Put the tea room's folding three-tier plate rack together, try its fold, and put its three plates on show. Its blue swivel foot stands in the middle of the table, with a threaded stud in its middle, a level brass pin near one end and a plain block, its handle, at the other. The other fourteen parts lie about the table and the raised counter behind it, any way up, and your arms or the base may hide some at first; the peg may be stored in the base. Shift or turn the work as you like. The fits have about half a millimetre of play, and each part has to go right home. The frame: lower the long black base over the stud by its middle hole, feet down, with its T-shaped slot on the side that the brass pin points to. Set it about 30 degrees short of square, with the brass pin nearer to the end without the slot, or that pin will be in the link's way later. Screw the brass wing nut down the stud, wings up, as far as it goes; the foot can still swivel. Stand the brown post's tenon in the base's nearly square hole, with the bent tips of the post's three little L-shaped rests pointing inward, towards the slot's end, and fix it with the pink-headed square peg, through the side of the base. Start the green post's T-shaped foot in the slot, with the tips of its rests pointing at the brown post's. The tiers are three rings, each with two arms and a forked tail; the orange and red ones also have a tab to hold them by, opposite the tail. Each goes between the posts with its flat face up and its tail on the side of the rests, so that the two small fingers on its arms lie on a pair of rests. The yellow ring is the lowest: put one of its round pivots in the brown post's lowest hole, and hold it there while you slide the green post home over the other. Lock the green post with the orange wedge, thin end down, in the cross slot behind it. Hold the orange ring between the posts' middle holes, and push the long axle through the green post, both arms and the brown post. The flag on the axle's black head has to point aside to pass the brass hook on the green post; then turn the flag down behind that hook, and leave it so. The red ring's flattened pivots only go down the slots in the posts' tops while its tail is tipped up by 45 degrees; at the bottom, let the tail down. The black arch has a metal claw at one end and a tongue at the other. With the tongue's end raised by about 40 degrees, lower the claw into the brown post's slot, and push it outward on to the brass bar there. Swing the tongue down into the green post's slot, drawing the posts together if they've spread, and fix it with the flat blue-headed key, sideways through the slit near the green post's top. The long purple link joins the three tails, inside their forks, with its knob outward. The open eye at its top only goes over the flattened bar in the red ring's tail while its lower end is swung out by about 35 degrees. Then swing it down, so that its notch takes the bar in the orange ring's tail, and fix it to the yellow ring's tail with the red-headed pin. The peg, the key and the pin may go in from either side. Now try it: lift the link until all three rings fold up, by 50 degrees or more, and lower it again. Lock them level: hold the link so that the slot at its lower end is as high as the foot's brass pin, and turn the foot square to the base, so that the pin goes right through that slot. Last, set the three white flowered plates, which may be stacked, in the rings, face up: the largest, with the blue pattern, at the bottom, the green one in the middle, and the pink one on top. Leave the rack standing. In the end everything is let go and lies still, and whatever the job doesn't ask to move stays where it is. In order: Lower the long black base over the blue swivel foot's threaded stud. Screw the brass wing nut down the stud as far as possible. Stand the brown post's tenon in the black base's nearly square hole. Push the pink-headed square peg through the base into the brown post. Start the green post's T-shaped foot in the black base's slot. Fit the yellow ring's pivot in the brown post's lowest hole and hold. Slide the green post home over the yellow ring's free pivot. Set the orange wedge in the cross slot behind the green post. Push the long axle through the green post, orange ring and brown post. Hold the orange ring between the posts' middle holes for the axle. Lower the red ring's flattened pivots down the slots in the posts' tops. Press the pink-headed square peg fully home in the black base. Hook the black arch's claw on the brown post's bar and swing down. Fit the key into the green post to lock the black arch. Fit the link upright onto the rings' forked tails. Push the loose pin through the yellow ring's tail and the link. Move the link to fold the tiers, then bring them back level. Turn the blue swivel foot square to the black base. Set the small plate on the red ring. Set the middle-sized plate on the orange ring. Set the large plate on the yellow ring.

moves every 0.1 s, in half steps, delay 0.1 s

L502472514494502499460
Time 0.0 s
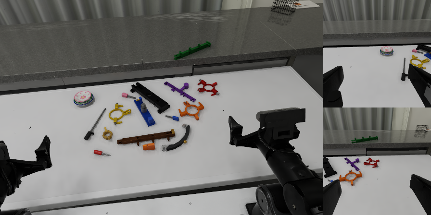C544 R556606349489520597599498512100 L413609335489518598599503511100

L505444526486502500460
L512422545482508500460
L518410560482512502464
L530434573480518503477
L537452582476522505492
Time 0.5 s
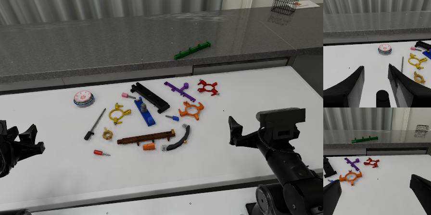C544 R556606349489520597599498512100 L415601342493533594600505505030

L530466563484518504500
L538478560488522504500
L548490562486526502500
L543488555488524502500
L551492554490526503500
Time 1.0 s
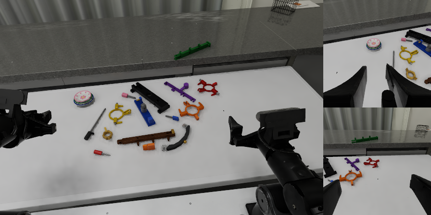C544 R556606349489520597599498512100 L422602352504548588599509491030

L561500551490530503500
L554502541492526501500
L557504539494526503500
L567510538492530503500
L563504532494526501500
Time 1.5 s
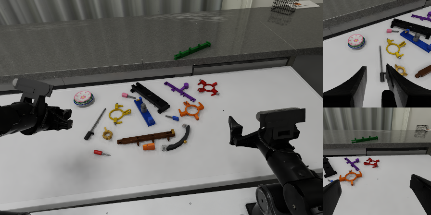C544 R556606349489520597599498512100 L432609360518559579595510471030

L567506532494528501500
L575508533494530501500
L570506529494528501500
L574504529494530499500
L582506528494534499500
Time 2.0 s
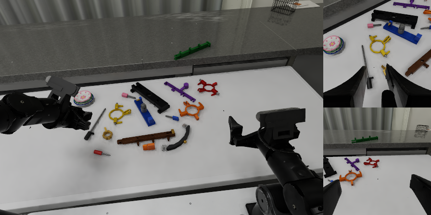C544 R556606349489520597599498512100 L443616365528567569588511453030

L582502524494532497500
L591502520493536495500
L597502520491538493500
L595498516493536493500
L599494515491538491500
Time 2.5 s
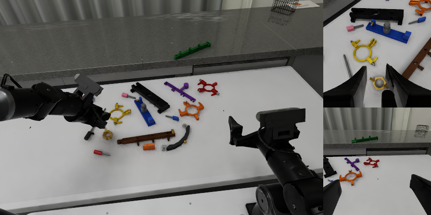C544 R556606349489520597599498512100 L455623371537572558577511437030

L605492515489542491500
L596486510491538489500
L596490508489540491500
L592490506489540493500
L585486503489538493500
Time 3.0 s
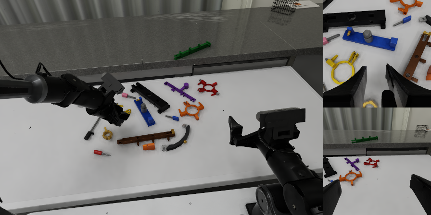C544 R556606349489520597599498512100 L470631377547578541561506421030

L572486497491532493500
L561486490491526491500
L553484487493520491500
L549478488495520491500
L545470488496518488500
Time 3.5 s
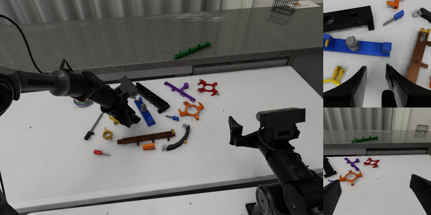C544 R556606349489520597599498512100 L476638379548582531552503414030

L545464486496518488500
L543462486498516488500
L545462486498516488500
L543462486496516488500
L541458487498514488500
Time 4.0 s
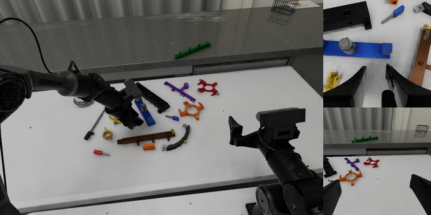C544 R556606349489520597599498512100 L478641380548583528548502412030

L536452483498512486500
L536448483498512486500
L534446483498510486500
L534446483498510486500
L534446483500510486500
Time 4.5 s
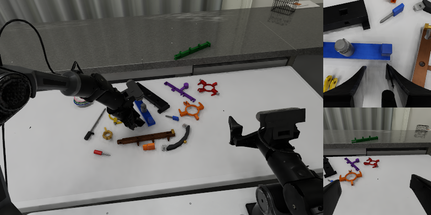C544 R556606349489520597599498512100 L479642380548583527546502411030

L528450484500508488500
L521464487499506490500
L513482490497504494500
L505494493
hold
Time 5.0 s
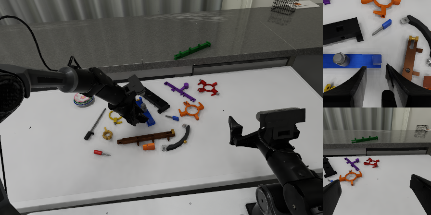C544 R556606349489520597599498512100 L483636378554581524542499409030

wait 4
L509512507
L515520510502498500500
L518526514
L516530514
L510526517
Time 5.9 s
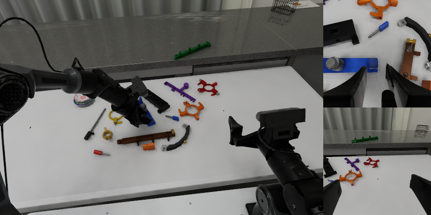C544 R556606349489520597599498512100 L485638378555580523542498409030

L508522517
L508518515
L508518515504498499500
L508518513
L506516513
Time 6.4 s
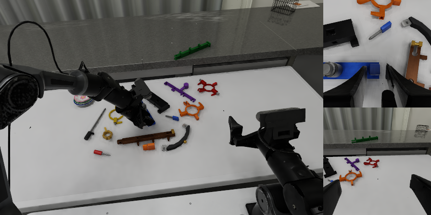C544 R556606349489520597599498512100 L488641380555580524542498409030

L503512510
L501508508
L499506506
L499506506
L499506506
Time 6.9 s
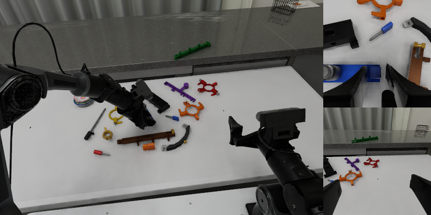C544 R556606349489520597599498512100 L488643380556579524543498410030

L499506506
L499504506
L499502504
hold
hold
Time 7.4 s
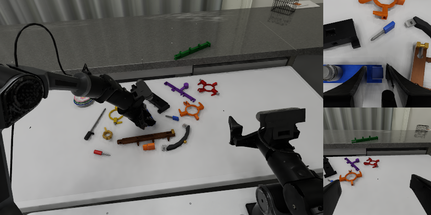C544 R556606349489520597599498512100 L488643381555580525543499410030

hold
L500500500500500502470
L500500500500500502470
L498500500500498500485
L498500500500500500484
L498500500500500500484
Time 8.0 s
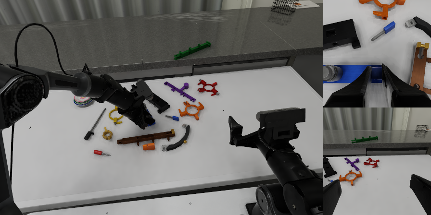C544 R556606349489520597599498512100 L488643381555580525543499410016

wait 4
L498496500
L498492500
L502494502500494500490
L504494503500490500490
L507494505500486500490
L507494505500484500490
L507494505502484500490
L507494505502484498490
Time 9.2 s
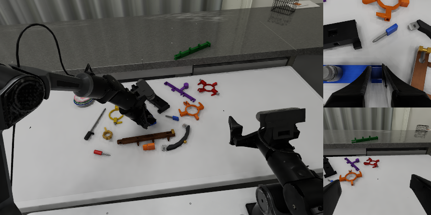C544 R556606349489520597599498512100 L490643382552580529549499413016

L505496505500484498490
L504496503500484500490
L505496505500482500490
L505496505500482500490
L505496505502482500490
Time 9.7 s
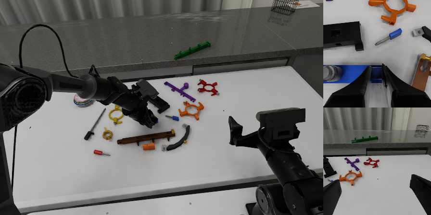C544 R556606349489520597599498512100 L491643382549580534557499418016

L503496508502482500490
L501498506502486500490
L499502506502490500490
L499502504
L499502504
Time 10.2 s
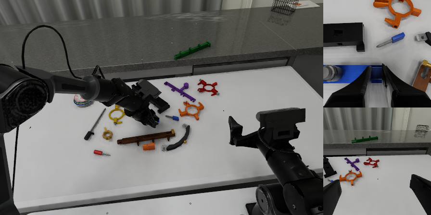C544 R556606349489520597599498512100 L492643383547580537563499422016

L497502504
L497502504
L497502504
L497500504
L497502504
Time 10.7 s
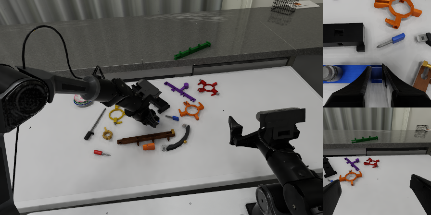C544 R556606349489520597599498512100 L492643383547580537563499422016

L496502502
L496502502
hold
hold
hold
R500500500500500500460 L498500500500502500514
